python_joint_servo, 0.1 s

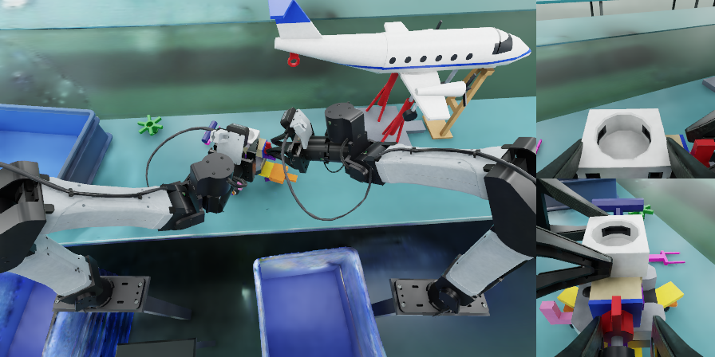R joints 42 102 58 21 -28 -11, 317 -10 163, 30 89 -35, 95 -32 0, 32. L joints -61 97 48 35 -42 -10, 316 58 184, 94 -30 -18, -31 -95 1, 48. Camera -85 -3 714, 49 1 -87, 1 -100 -1
right.servo_j([0.733, 1.775, 1.012, 0.360, -0.481, -0.189])
right.gripper.move(0.032)
left.servo_j([-1.072, 1.697, 0.843, 0.608, -0.740, -0.179])
left.gripper.move(0.048)

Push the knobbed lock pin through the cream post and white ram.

right.servo_j([0.729, 1.773, 0.998, 0.328, -0.497, -0.191])
right.gripper.move(0.034)
left.servo_j([-1.063, 1.697, 0.846, 0.598, -0.768, -0.181])
left.gripper.move(0.046)
